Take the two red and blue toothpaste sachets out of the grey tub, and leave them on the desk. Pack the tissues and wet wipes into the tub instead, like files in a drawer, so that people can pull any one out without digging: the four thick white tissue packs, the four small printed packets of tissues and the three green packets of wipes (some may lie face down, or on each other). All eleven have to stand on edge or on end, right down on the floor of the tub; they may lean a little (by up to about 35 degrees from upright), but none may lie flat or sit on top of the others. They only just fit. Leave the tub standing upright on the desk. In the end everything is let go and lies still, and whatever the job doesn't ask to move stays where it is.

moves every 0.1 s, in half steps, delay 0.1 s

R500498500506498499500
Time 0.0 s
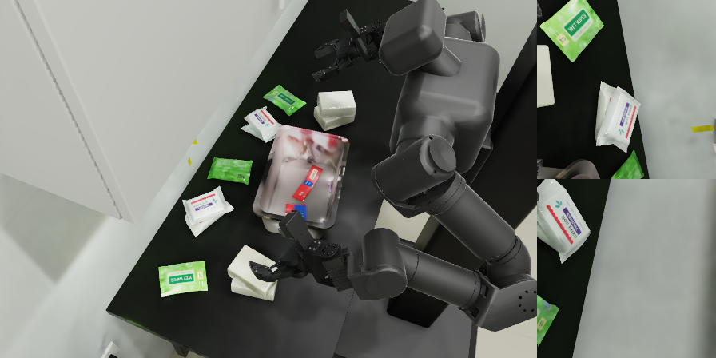C553 R539738547417555508511501599108e653728497 L502741386436558550562501579108e626705346

R502494499514498497500
R507496496532496493500
R508498494544492489500
R513506482554484486500e592430532
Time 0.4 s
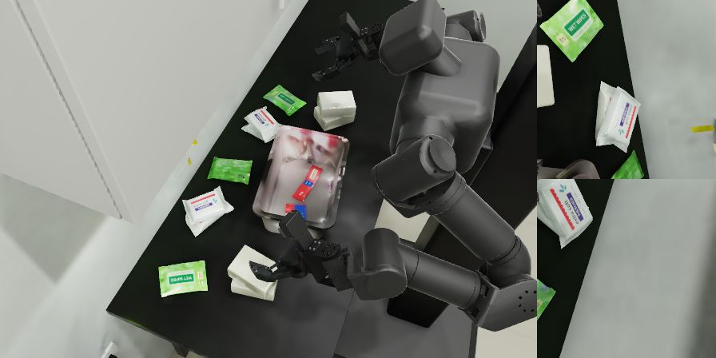C553 R539737549419555519509480598108e660723499 L502741386436558550562501579108e626705346

R516508479563478486500e598412540
R521518470562474485500
R519520466559472484500
R519520466557468485500
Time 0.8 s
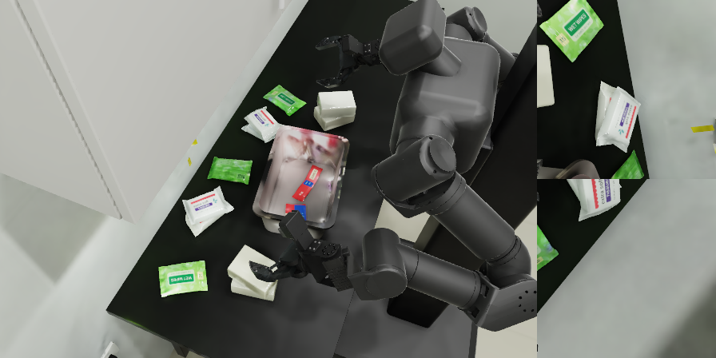C553 R542735546419549532493438578108e675707507 L502741386436558550562501579108e626705346

R518518464555464486500
R518520464555462484493
R516516465555460484493
R515514463551456486490e513426540
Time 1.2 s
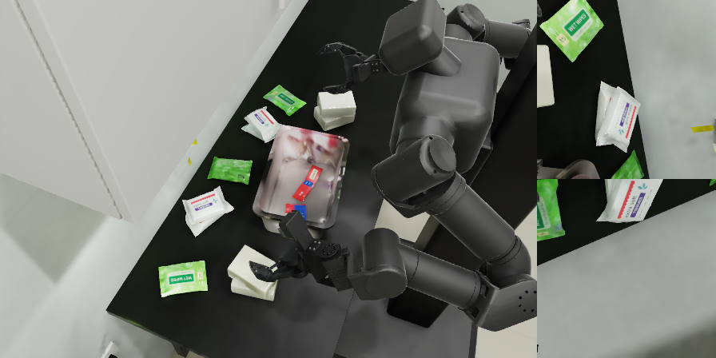C553 R543736540415543529471414541104e682690517 L502741386436558550562501579108e626705346

R513512464549454487493e508432534
R513508469549454487492
R512506465549452487495
R511504463547450487492
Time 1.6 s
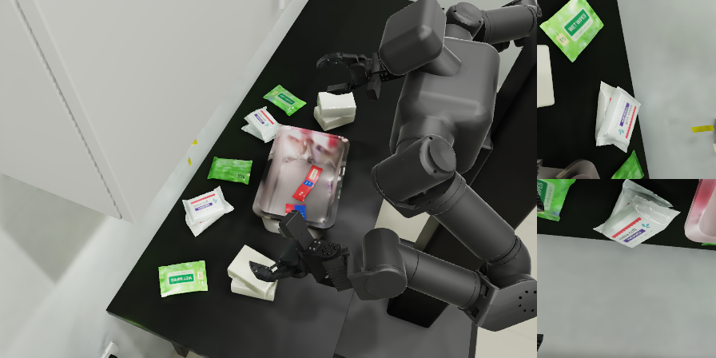C553 R545737532411542514457410496095e682677525 L502741386436558550562501579108e626705346

R508504462545448487494
R505502462542448486492
R504500460542446486494
R504498458542444486492
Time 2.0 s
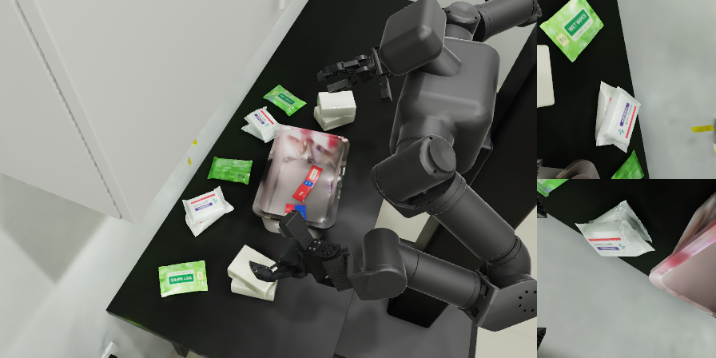C553 R546737523413549494459422454087e679667533 L502741386436558550562501579108e626705346

R502496459540444487495
R498494456538444487492
R495492455538442487495
R494492452537442488492
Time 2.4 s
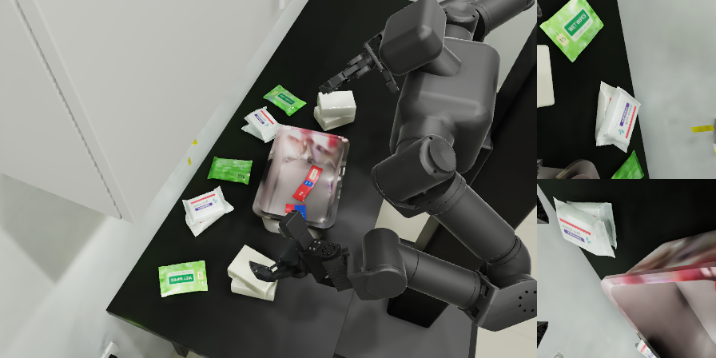C553 R547737513426562475478442422079e671662542 L502741386436558550562501579108e626705346

R491490451537442488494
R489490447535440489491
R486488445535438489494
R484490441533440490491
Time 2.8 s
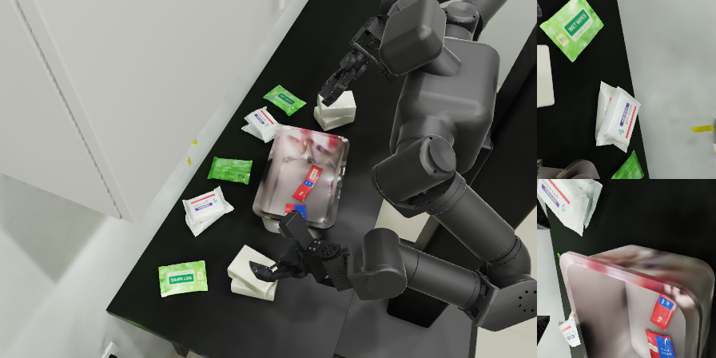C553 R548737502446576465509464407070e652662554 L502741386436558550562501579108e626705346

R481488436531438491493
R480492434531438491493
R478494430532438493500
R478498426532438493500
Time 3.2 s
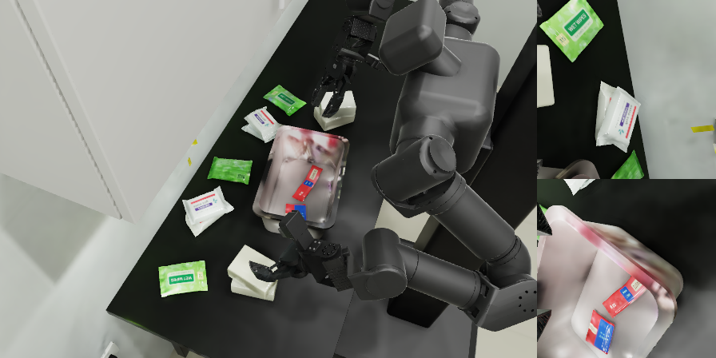C553 R545736489468588465547482413063e619660561 L502741386436558550562501579108e626705346

R477502422531438495500
R475512423530440496500
R477520422528442497500
R480528438522454500500e373472425
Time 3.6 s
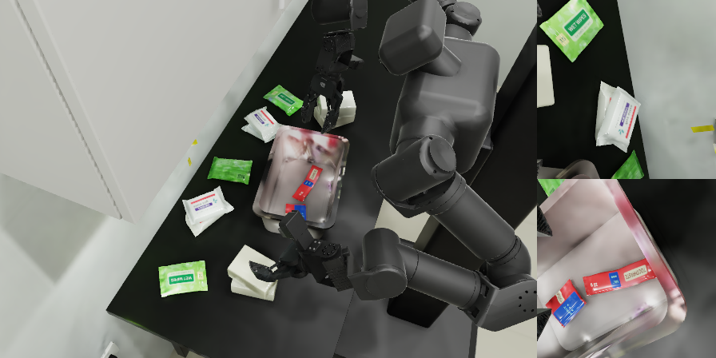C553 R541739474485595474578496438062e586655554 L502741386436558550562501579108e626705346

R487532455516468501500e410484438
R493532477509484500500
R496532487504494498500
R502520495
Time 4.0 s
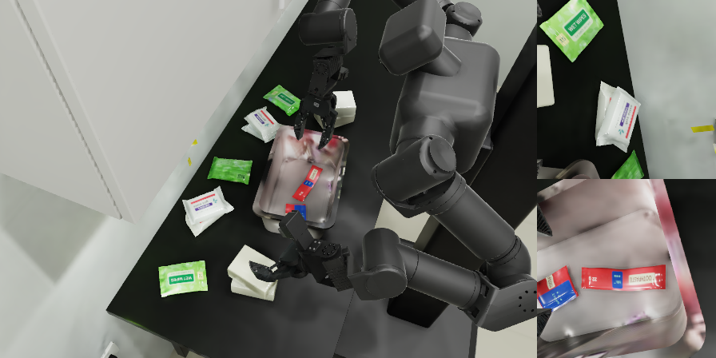C553 R539745468488597479586500450062e571653545 L502741386436558550562501579108e626705346

R504508498
hold
hold
R503514501
R506526504500498500500
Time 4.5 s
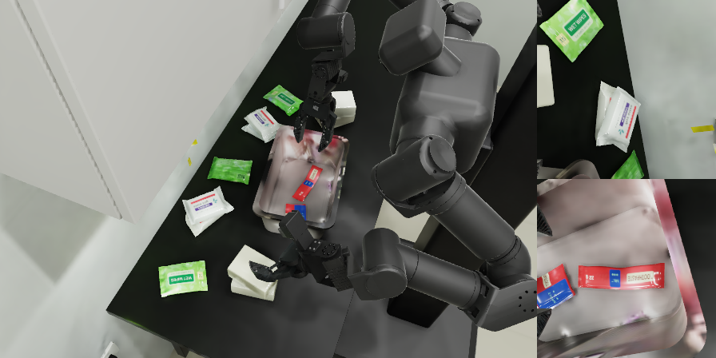C553 R539746468488597479586500450062e570655545 L502741386436558550562501579108e626705346

R512554505500496500500
R513576504500496500500
R517588503
R515588499
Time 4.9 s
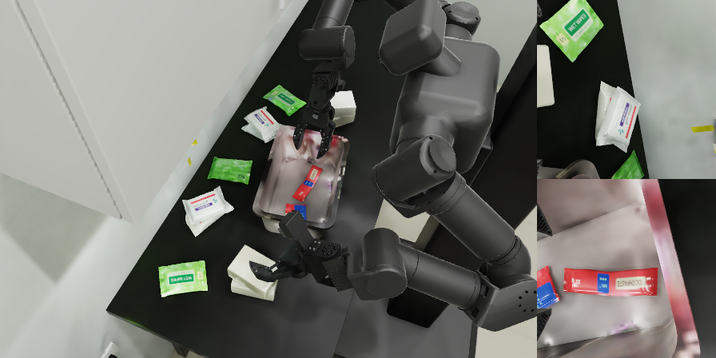C553 R540759469487597480588502452062e570662545 L502741386436558550562501579108e626705346

R511584499
R510580497e493534490
R508574498e493528490
R507570501
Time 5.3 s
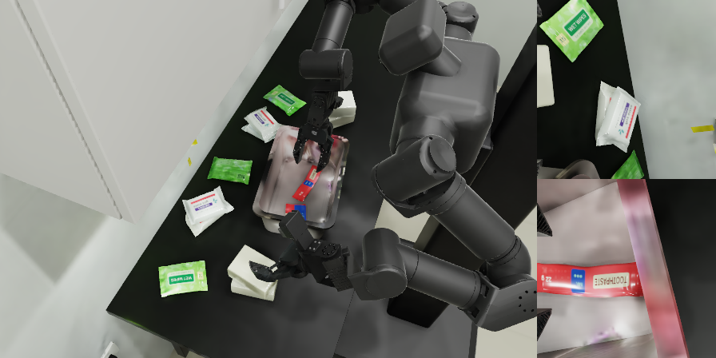C553 R540775469487597479588501452062e570671544 L502741386436558550562501579108e626705346

R507566501
R508562498
R506550499
R506538499
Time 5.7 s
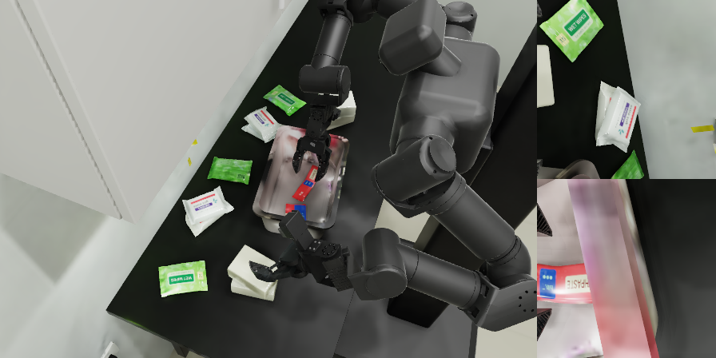C553 R540786469488597479588501452062e569676542 L502741386436558550562501579108e626705346

R504520498
R504508498
hold
hold
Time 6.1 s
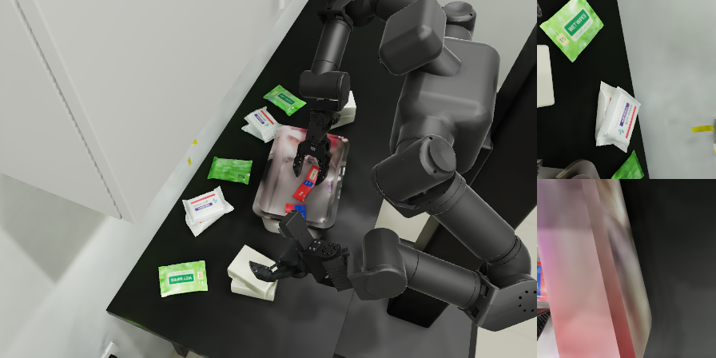C553 R541789469488597479588500452062e569678542 L502741386436558550562501579108e626705346

hold
R499506498
R500508500
R502510499
R502510499
R502512499
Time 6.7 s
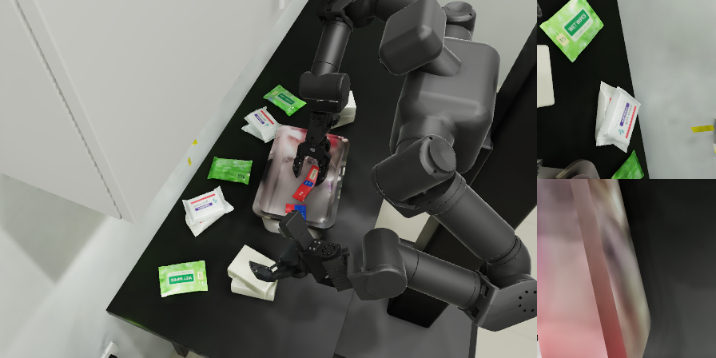C553 R541791469488597479588501452062e569679541 L502741386436558550562501579108e626705346

R500512500
R500500500
R500500500
R500498500
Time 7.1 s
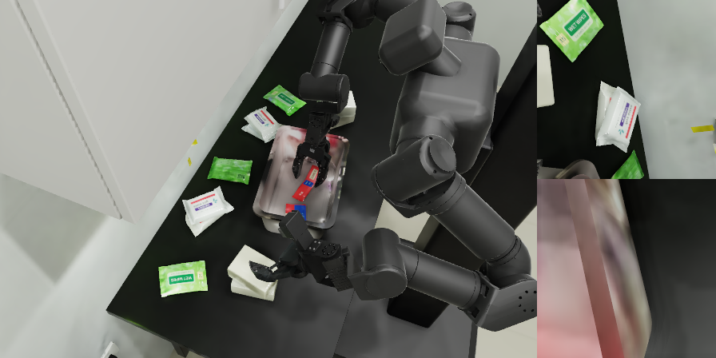C553 R541791469488597479588500452063e569679541 L502741386436558550562501579108e626705346

R501496502
hold
hold
hold
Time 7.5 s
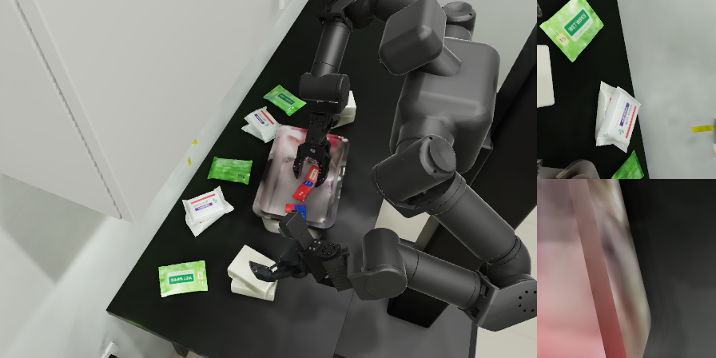C553 R541791469488597479588500452062e569679541 L502741386436558550562501579108e626705346

hold
R498496501500500500482
R498496501500500500482
R498496501500500500467 Le498476474
R498496501500500500475 Le498468465
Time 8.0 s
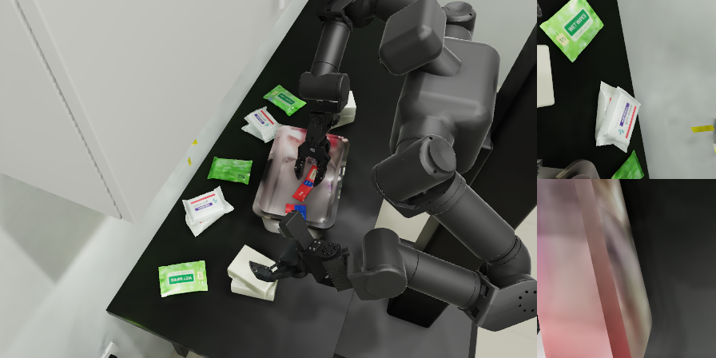C553 R541790469489597479588500452042e569679541 L502741386436558550562500579108e625704345

R499490503500500500472 L503498496494506501500
R499482503500500500477 L502490499493510504500
R497460499500500500477 L503480505485524510500e484440437
R497442499501500502477 L504478507478536513500e477422422
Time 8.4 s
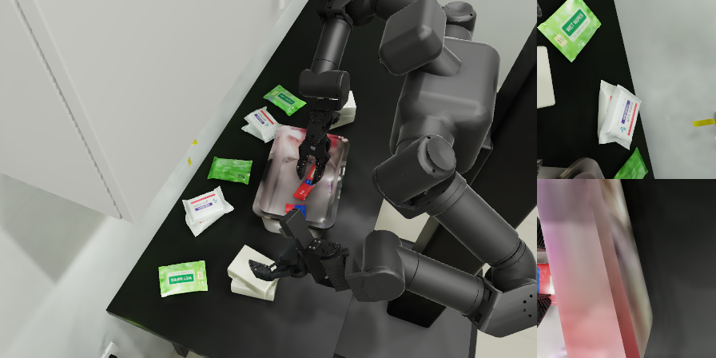C553 R542786469490597479588499452037e569676542 L502739386438559552568508573108e624698338

R493424499 L512486510472548516500
R494416501 L513488513471554517500
R491412500 L515492517470556515500
R491414500e502432508 L513492521472558516500
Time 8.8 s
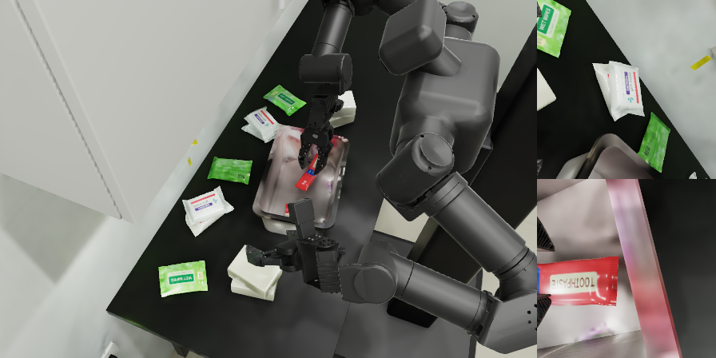C553 R542770469489597479587499452037e570668544 L505736388452565559587530539108e617686325

R506426499498498501490e506438508 L514494524473560513500
R521438501498496501490 L513496525475560513500
R549450500499492498490 L513494529477560512500
R564454499497488499490 L513494531478562509500
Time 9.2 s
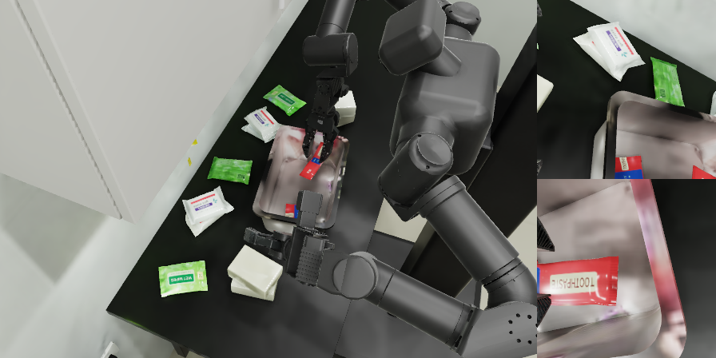C553 R547758468491597478589498454037e572659547 L508736392472575561591541492108e603680316

R576466500496486497490 L515494535479564508495
R580474500496486497490 L513494536481564507495
R583488501496488497490 L513494540483564506493
R585496504496488497490e532494520 L513494543482564505495
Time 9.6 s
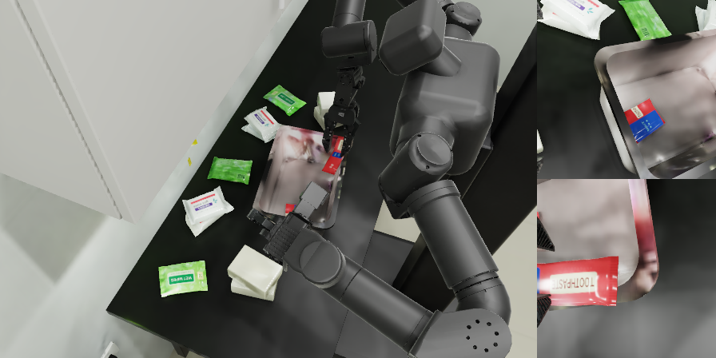C553 R562752468494597475593496463037e579656551 L512737396495585553575539446104e582675311

R587512508499490498490e532504520 L516494546484564504495
R583522510499492498490 L519494546486566503500
R581540509499494498490 L520496548485566501500
R579550510 L521496550486566498500
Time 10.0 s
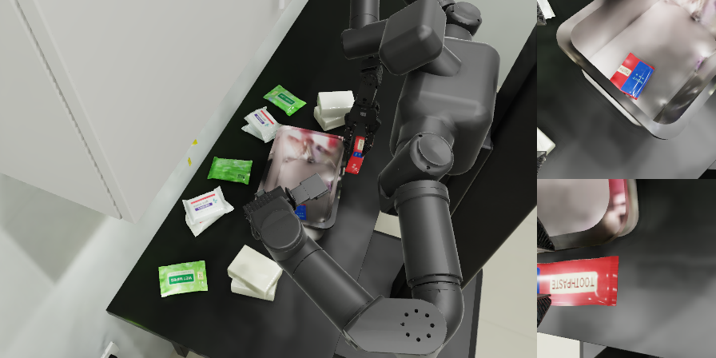C553 R577756471495597474595497468037e585660555 L514737401513592536541528413099e557670312

R574562510501498497490 L524496553487568497495
R566568512502500499490 L529498553487568497495
R555576511 L529500553489568496494
R549580509501502497490 L531500554490568494500
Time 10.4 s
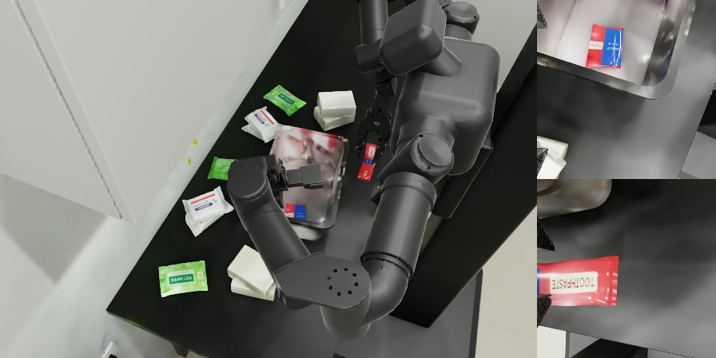C553 R587770473492597475595500469037e590670557 L517738408523596514496516401095e532662324

R536576509504504498490 L534502555490568494500
R530570505e496536491 L537504555493568495500
R516550501e489520492 L538504557495568494495
R513532503 L539504556496568493495
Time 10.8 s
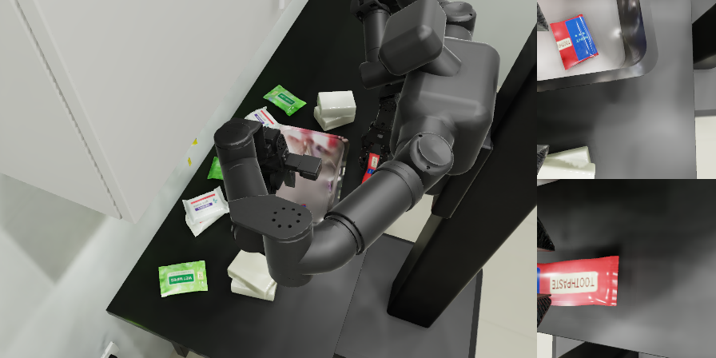C553 R591783475492597477595500467037e592677556 L519739416523597494451506413092e513656344

R509514500 L540506558500570496494
R506506499 L543508559502570495500
R505502497 L548510559506568495500
R504502498 L549512558511568495500
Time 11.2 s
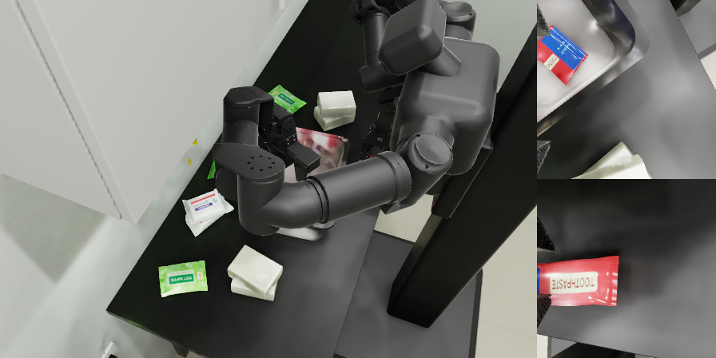C553 R591784475492597477595500468037e592678556 L521741425511598483415501447087e504655364

L550514555513566496500
L551516553518566495500
L550520542520558495500
L552522532520550495500
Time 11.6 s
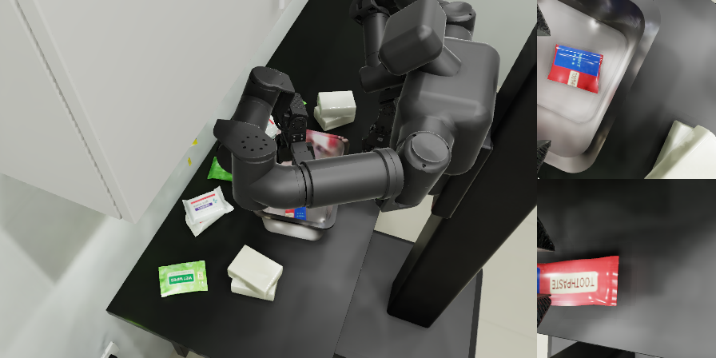C553 R592784475493597477595499467037e592679556 L522744435498600492401497488087e501659375

L549518518514534493500
L548514507508522489500
L542508499503512487500
L541502497499506485500e500500504
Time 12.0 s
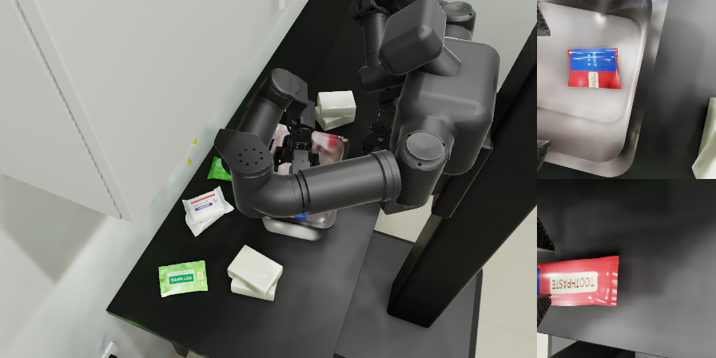C553 R592784475493597477595499468037e592679556 L524747438494600501400493504087e501665376

L538500496497504486500e499496507
L533500495496504488500
L536502495496504488500
L536500495496504487500
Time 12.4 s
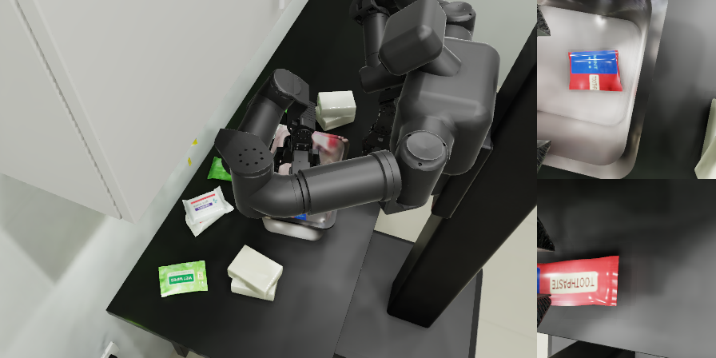C553 R592784475493597477595499468037e592679556 L525747438496600501400496505087e501665375

L525500496497502490500
L513502498
L509502500
L506500499
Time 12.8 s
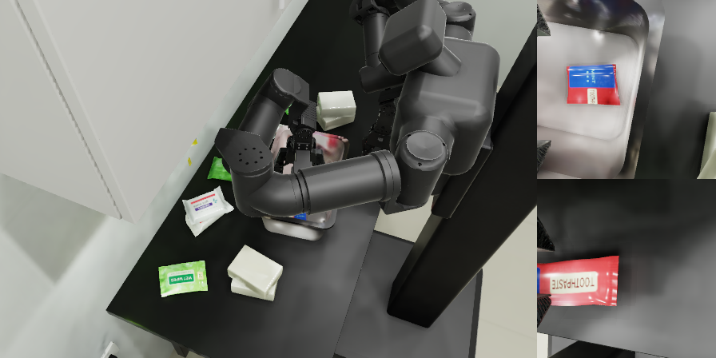C553 R592784475493597477595499468037e592679556 L528748437499600500400499505087e501665376

hold
hold
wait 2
R500506500 L501512502500498500500
R500512500 L503526501500496500500
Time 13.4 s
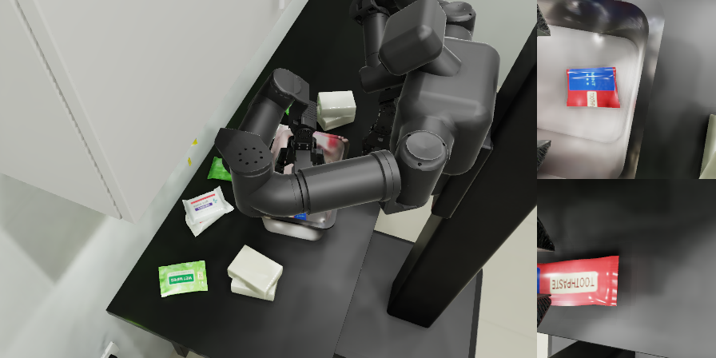C553 R592785475493597477595500468037e592679556 L528748437500600500400500505087e501667376

R502518499501502502490 L504556500500492500500
R502522499 L504580500500492500500
R504518498 L505590497e507550501
R503514501 L507588496e507544505
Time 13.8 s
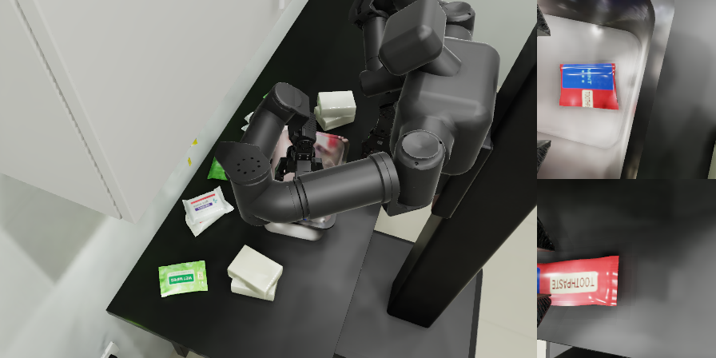C553 R592789475492597477594501467037e592681555 L529762438500600501400499501087e502675376

R502510499 L505582497
R502508499 L507578496
L505574497
L505570497
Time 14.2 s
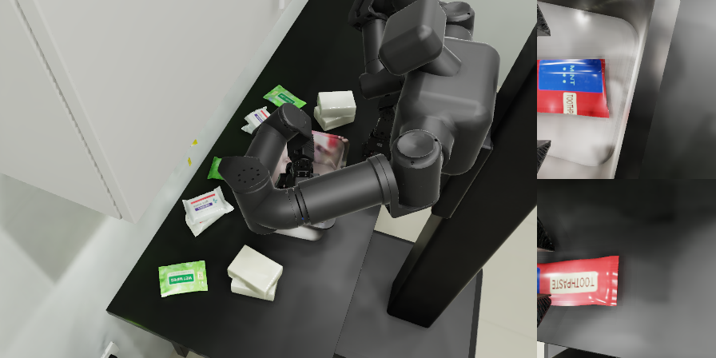C553 R592790474492597477594500467037e591682555 L528777438499600501400499501087e504683377

L506564499e507524510
L506560499e505518511
L501548497
L501538497
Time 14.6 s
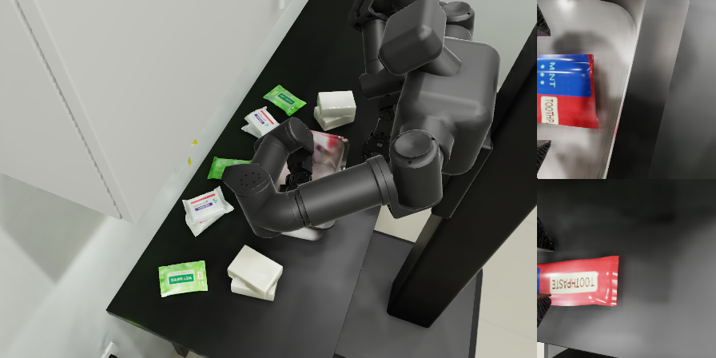C553 R592790474492597477594500467037e591682555 L529789438500600500400500501087e505688378

L502520499
Re493494499 L502508499
Re493494499
R497500504
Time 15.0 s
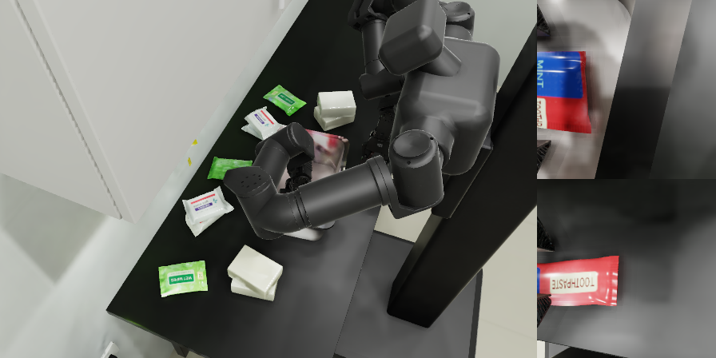C553 R592790474492597477594500467037e591682555 L529791438500600500400500501087e506690379

hold
hold
hold
hold
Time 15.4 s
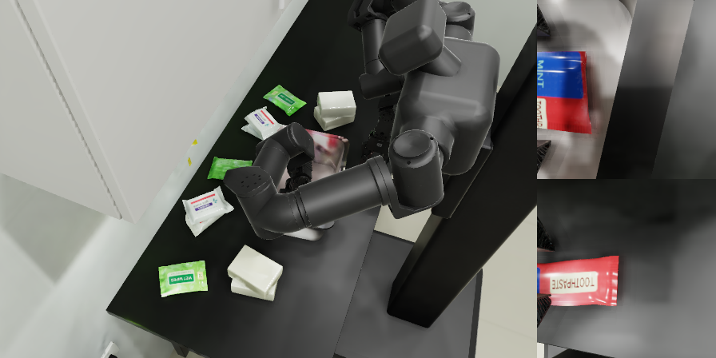C553 R592790475492597477594500467037e590682555 L529791438500600500400500501087e506690379

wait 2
L500504500
L500508500
L500506500
L500506500
